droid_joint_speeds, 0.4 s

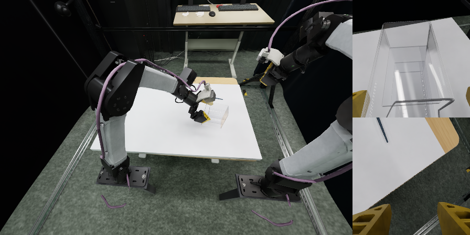R joints -10 98 92 -60 -18 -68, 404 -301 212, 44 23 -87, 82 -51 27, 45. L joints -34 114 72 -16 53 52, 291 -73 99, -19 -84 -51, -98 21 2, 94. Camera -87 34 563, 58 8 -81, 8 -100 -4

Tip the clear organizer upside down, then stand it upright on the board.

[0.00, 0.00, 0.00, 0.00, 0.00, 0.00, 0.52, -0.06, 0.06, 0.00, 0.11, -0.05, -0.09, 0.00]
